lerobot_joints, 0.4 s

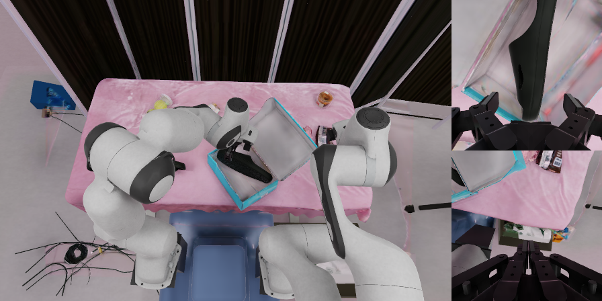R joints 5 -64 -20 -156 -27 96 -63, 242 -388 361, 6 -16 -98, 28 -94 17, 1. L joints -14 5 -22 -139 4 142 26, 400 -28 134, -1 2 -100, -95 32 1, 85. Camera -147 -28 1199, 46 3 -89, 7 -100 1
{"right_j1.pos": 5.3, "right_j2.pos": -64.0, "right_j3.pos": -19.8, "right_j4.pos": -155.6, "right_j5.pos": -27.2, "right_j6.pos": 96.3, "right_j7.pos": -63.3, "right_grip.pos": 2, "left_j1.pos": -13.5, "left_j2.pos": 4.6, "left_j3.pos": -21.5, "left_j4.pos": -138.7, "left_j5.pos": 3.9, "left_j6.pos": 142.3, "left_j7.pos": 25.8, "left_grip.pos": 100}

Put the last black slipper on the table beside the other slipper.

{"right_j1.pos": 5.3, "right_j2.pos": -64.0, "right_j3.pos": -19.8, "right_j4.pos": -155.6, "right_j5.pos": -27.2, "right_j6.pos": 96.3, "right_j7.pos": -63.3, "right_grip.pos": 1, "left_j1.pos": -13.8, "left_j2.pos": 11.8, "left_j3.pos": -20.6, "left_j4.pos": -139.0, "left_j5.pos": 8.0, "left_j6.pos": 149.5, "left_j7.pos": 22.9, "left_grip.pos": 100}
